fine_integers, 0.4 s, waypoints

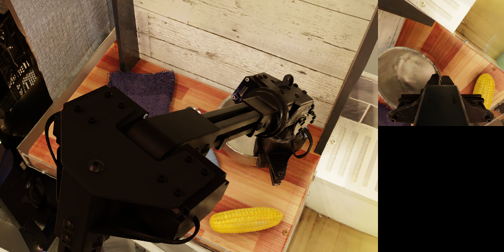R 335 -82 45, 11 9 -99, -82 -55 -14, 5. Camera 4 -128 615, 49 24 -84, 43 -90 0
33550,-8167,4466,-26504,14207,-819,450

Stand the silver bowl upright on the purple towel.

31797,5863,9173,-26349,14115,-1330,0
